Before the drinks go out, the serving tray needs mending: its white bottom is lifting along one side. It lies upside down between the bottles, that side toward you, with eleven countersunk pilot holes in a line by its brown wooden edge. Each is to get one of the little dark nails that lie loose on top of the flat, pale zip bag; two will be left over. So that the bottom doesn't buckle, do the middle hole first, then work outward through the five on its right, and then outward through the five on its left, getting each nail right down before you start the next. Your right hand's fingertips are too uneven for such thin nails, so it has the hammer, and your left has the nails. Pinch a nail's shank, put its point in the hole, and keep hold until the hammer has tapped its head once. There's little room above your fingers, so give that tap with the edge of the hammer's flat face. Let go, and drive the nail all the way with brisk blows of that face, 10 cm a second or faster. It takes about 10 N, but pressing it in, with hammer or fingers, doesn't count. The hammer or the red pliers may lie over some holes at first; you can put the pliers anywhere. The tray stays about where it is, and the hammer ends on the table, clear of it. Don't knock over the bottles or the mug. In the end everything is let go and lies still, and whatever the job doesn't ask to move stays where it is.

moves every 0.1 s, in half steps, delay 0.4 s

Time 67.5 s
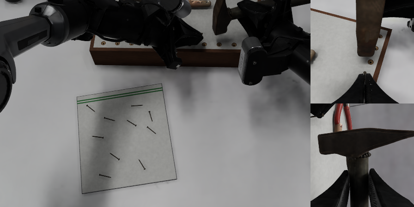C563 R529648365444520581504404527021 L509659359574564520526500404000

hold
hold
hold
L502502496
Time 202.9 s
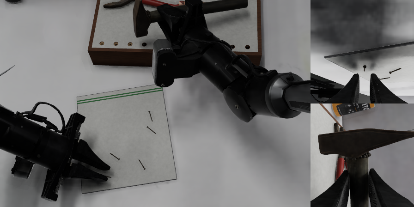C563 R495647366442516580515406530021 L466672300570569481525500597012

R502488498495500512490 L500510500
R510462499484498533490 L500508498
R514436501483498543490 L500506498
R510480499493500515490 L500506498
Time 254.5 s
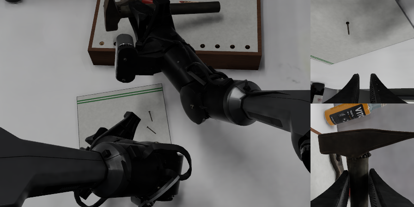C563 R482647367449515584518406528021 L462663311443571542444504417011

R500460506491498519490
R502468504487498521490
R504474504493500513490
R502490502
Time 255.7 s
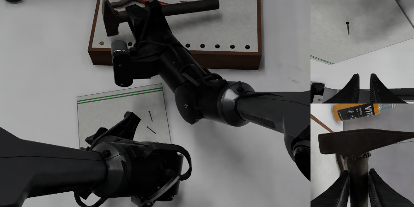C563 R481650367450519584509404527021 L462663311443571542444504417011

L518508503498504500500
L534514504498508500500
L538518503498508500500
L528526502498506504500
L518530501496504506500
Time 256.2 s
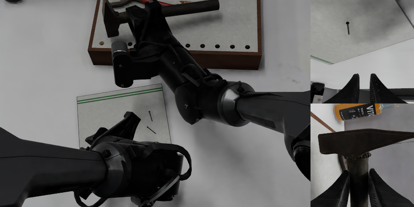C563 R481650367450520584509404528021 L462663311444571542444505417011

L512530499497502508500
L510528499496502506500
L508524499496502506500
L506522500496502506500
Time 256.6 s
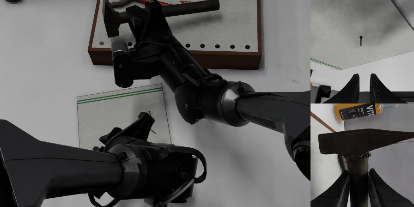C563 R481650367450520584509404528021 L468665312445571544442504419011

L508522499496502506500
L506522500
L502516500
L500512500
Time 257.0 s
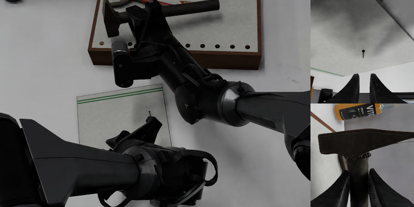C563 R481650367450520584509404528021 L469668312444571543441502419011

L500510500
L498508498
L498508498
L498508498
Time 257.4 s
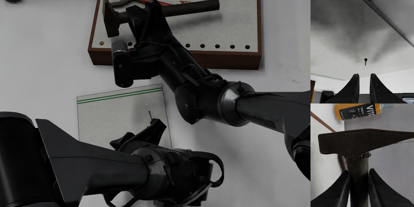C563 R481650367450520584509404528021 L471670312443570543440501420011

L498506498
L500504500
hold
hold
hold
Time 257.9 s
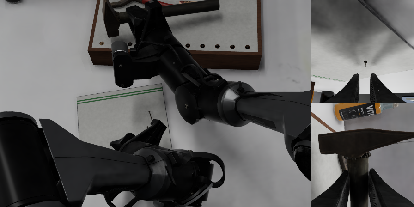C563 R481650367450520584509404528021 L470671312442570543440500420011

hold
L502506500
L502512500
L502516500
L502514500
L502512500
L502510502
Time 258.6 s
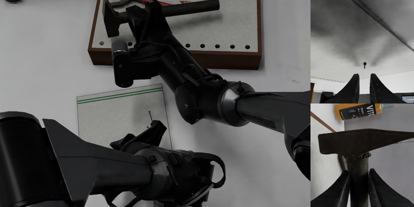C563 R481650367450520584509404528021 L470672312442569542440499420011

L502510502
L502506502
L502506502
L502506502
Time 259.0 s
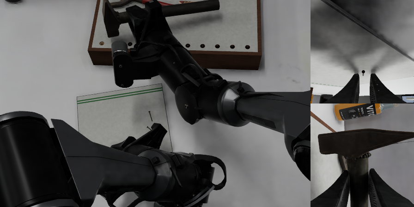C563 R481650367450520584509404528021 L470674311442570542440498420011

L502506502
L502506502
L502506502
L502506502
L502506502
L502506502
L502506502500502498488
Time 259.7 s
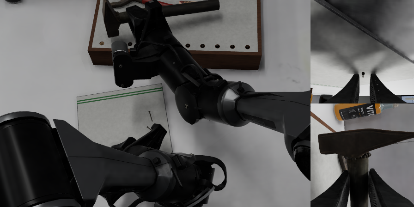C563 R481650367450520584509404528021 L470674311442569542441499419011

L502506502500502498488
L502506502
L502504502
L502504500
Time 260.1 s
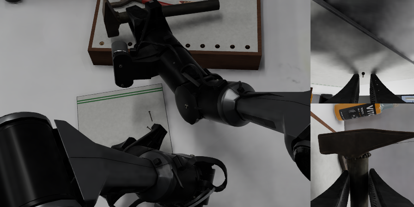C563 R481650367450520584509404528021 L470674311441569542441499419002

L500504500
L500504500
hold
L500486500
L500468500
L500470500
L498474498
L494478496
L492480497
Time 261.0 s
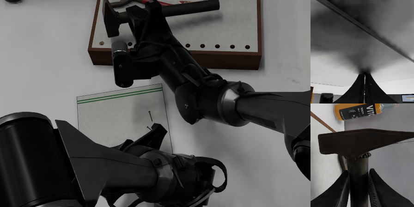C563 R481650367450520584509404528021 L471674312443570543440500420000

L492478499
L492480499
L492482497
L492488497
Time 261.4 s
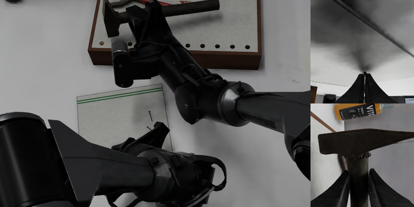C563 R481650367450520584509404528021 L472673312444570544439500421000

L494492498
L496496500
hold
hold
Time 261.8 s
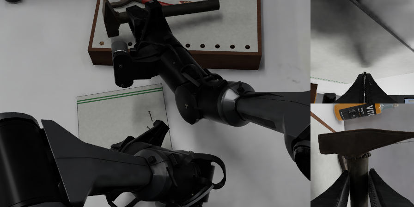C563 R481650367450520584509404528021 L471671312443570543440500420000

hold
R500490504502500496490 L480480497502496498500
R501480508501500492490 L462460497502494494500
R499482508501498492490 L448448500501486488500
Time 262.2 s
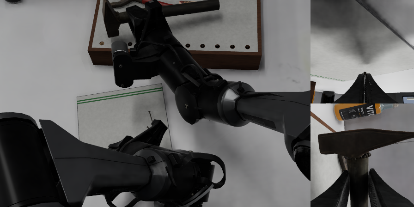C563 R481650367450520584509404528021 L471671312443570543440500420000

R496484506 L442448504499478484500
R498488506 L446456508497470480500
R498492506 L451462510492466476500
R498492504 L457468513490464473500
R496492504 L461472515490462471500
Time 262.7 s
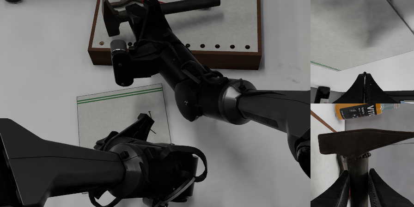C563 R481649367450522584505404527021 L464663312445573540445505417000

R496492504 L469474520492464469500
R496494502 L476474526494464466500
L478474532495466464500
L480476533495466464500
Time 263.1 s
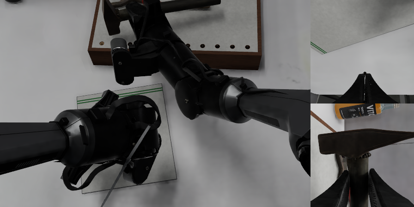C563 R481649368450522584505404528021 L455656313448582525465506407000

L485478539497468462500
L485478543499468460500
L487478549503470458500
L488478553505470458500
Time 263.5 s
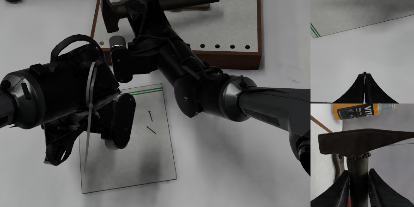C563 R481648368450521584505404527021 L449652317459590511487506401000

L488480559507474457500
L488480563507476455500
L491482569509478453500
L493484573511480453500
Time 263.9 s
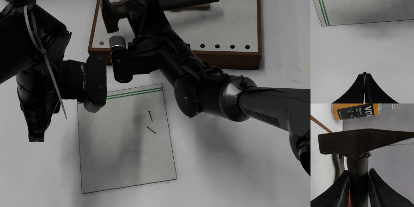C563 R481648368450521584505404527021 L444648322477597501508503400000

L497494576513482453500
L500498580513486453500
L504502586517488453500
L508504590517490453500
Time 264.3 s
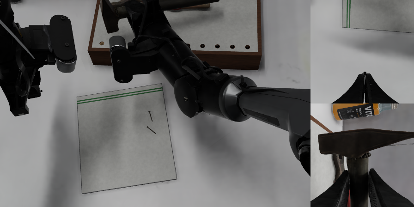C563 R481648368450521584505404527021 L441645331502600502522501403000

L517510591519494453500
L521514593521496454500
L530522588521498456500
L536528586521498458500
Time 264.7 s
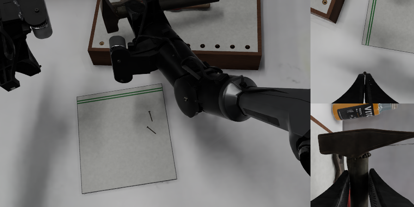C563 R481648368450521584505404527021 L441645340525597507529499404000

L546534577517500463500
L547536567514500469500
L534528548511500479500
L529526538507500487500
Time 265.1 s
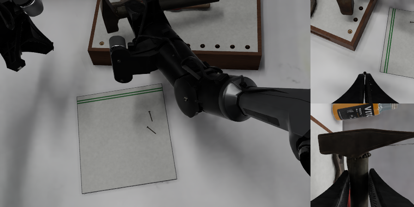C563 R481648368450521584505404527021 L447648353551584515529500404000

L530524532506504494500
L532524528504504498500
L530522524502504498500
L522518521
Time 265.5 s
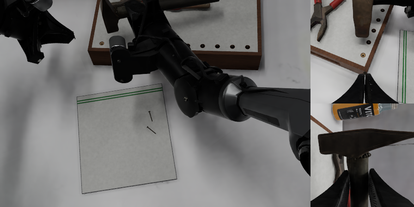C563 R481648368450521584505404527021 L453653360563575518528500404000

L515518517500500500500
L513518511500500500500
L513518509498502500500
L511516509
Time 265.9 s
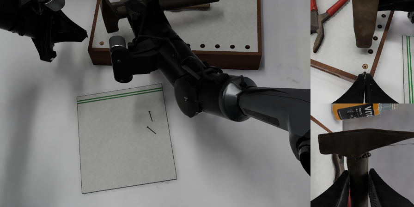C563 R481648368450521584505404527021 L458656362565574516524500403000

L513514507
L514514503
L512512505
L506512506
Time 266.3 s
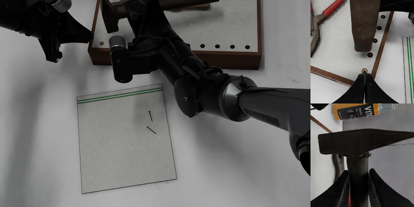C563 R481648368450521584505404527021 L459657363566574514522499403000

L502512506
L501512508
L500512506
L500512506
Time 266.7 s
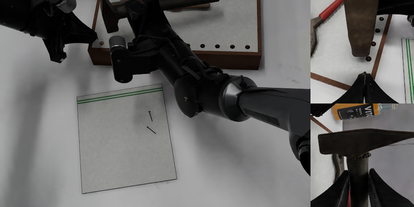C563 R481648368450521584505404527021 L461658362566574514521499402000

L502510506
L502506504
L502504502
hold
hold
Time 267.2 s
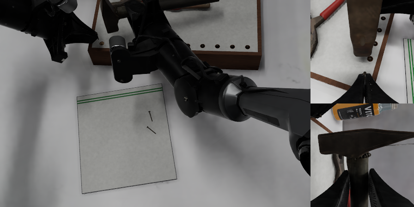C563 R481648368450521584505404527021 L461659363566574514522499403000

hold
L500502498
L502508496
L502508496
L502508496
L500508496
L500506498
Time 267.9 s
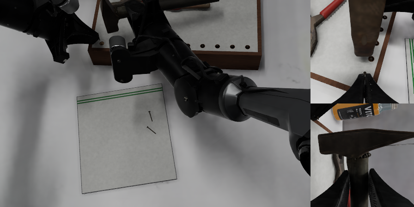C563 R481648368450521584505404527021 L461660363566574515523499403000

L500506498
L500506498
R500498500 L500508498
R500496500 L500510498
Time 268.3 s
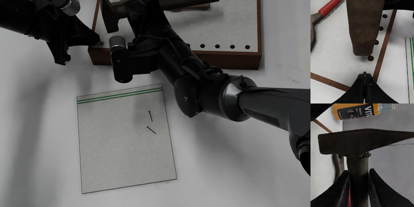C563 R481648368450521584505404527021 L462661363566574515523499403000

R498494498 L500510496
R496492498 L500510496
R492490497 L500510496
R490488495 L500510496
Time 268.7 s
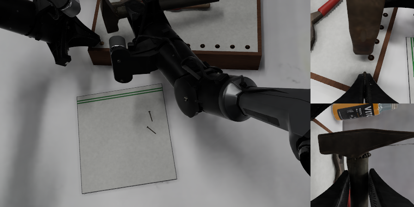C563 R481648368450521584505404527021 L462661363565574515523499403000

R490490495 L498510496
R485492491 L498506496
R483496489 L498506496
R483500489 L498506496
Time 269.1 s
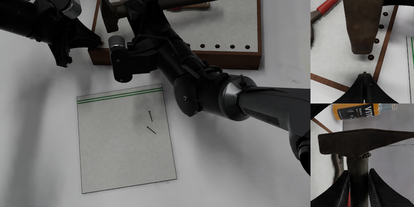C563 R481647369450521584504404527021 L462662363566574515523499403000

R485504491 L498506494
R489508491 L497506492
R491512493 L495506492
R494512494 L495506492
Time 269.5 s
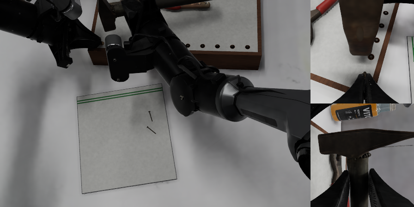C563 R479646368450521584504404526021 L462662363566574515523500403000

R496508494 L497506492
R496504496 L497506492
R496502496 L498506494
R496502494 L498506494
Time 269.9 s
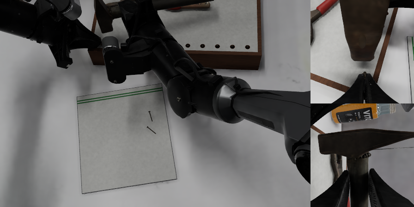C563 R478647368450521584504404526021 L462662363566573515523500403000

R496502496 L498506496
L498506496
L498506496
L498506496
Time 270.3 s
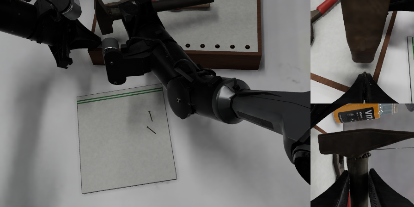C563 R478648367450521584504404527021 L462662363566573516523500403000

L498506496
L498504496
L498504496
L500504496
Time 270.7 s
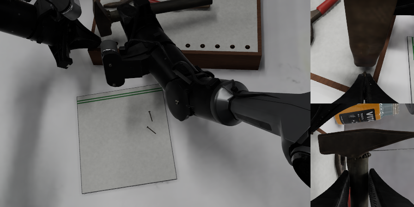C563 R478648367450521584504404527021 L462662363566573516523500403000

L500504498
R496472498 L500504498
R490446497 L500504498
R490478497 L500504498
R490518495
R494562494
R498590496
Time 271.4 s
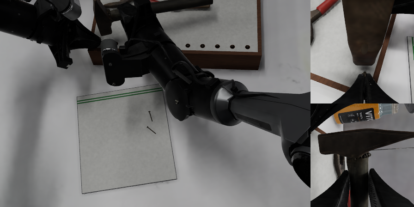C563 R478647367451522584504404527021 L462662363566573516523500403000

R498542494
R500480496
R500448494497498492490
R498448494494498504490
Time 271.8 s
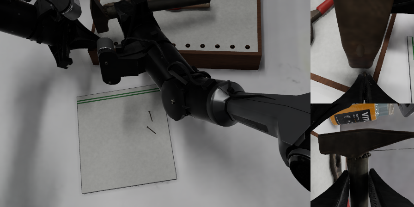C563 R477651367451520585505404526021 L462662363566573516523500403000

R498456496493498517490
R496472496492498527490 L500500498500502500514
R494482496490498529490 L500500498500502500512
R498486498493498519490 L488486497500500500508
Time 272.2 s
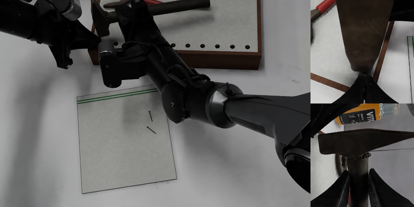C563 R477646367451520585506404526021 L462663363566574516523500403000

R502490498497498510490 L474474500
R498522498503500486490 L456460495504492500528
R494552498508500467490 L441446492504486500528
R490576495511500453490 L437436492508480497515
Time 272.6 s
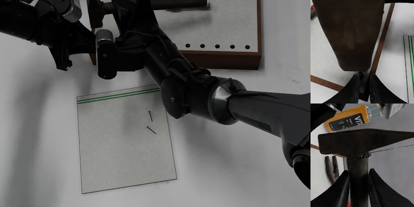C563 R475643367449517584520407531021 L462663362566574514521499402011

R483592489510498449490 L441424494510478497500
R491536493503498482490 L445420494512478495500
R502478500497498512490 L447420492514478495500
R512458501486498533490 L447424488514478495500
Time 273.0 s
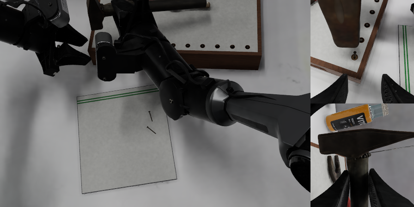C563 R475648367451520585509404528021 L454661357563576514525497403039

R516432501485496543490 L449426484514478497500
R510474501493498515490 L449426484514476497500
R500526500503498484490 L449426482514476497500
R494576494507498457490 L448428480514476497500
